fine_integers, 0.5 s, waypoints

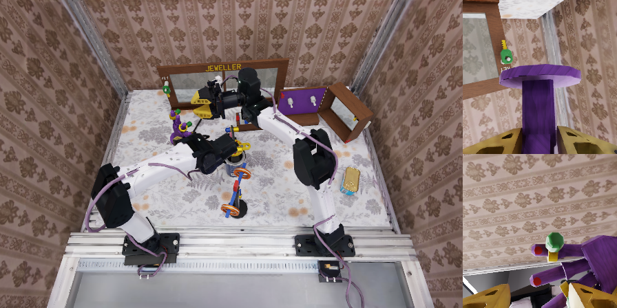R 365 126 333, -26 97 2, -15 -2 -99, 36. L 301 182 245, 74 58 -35, -56 81 16, 20. Camera -172 -22 947, 50 4 -86, 2 -100 -4
36510,12588,33265,-15546,-867,3284,3592,30137,18180,24523,-4768,19108,5586,2029

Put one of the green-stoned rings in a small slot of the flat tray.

36315,13041,32073,-15616,-830,3728,3700,30157,18097,24635,-4776,19095,5557,0
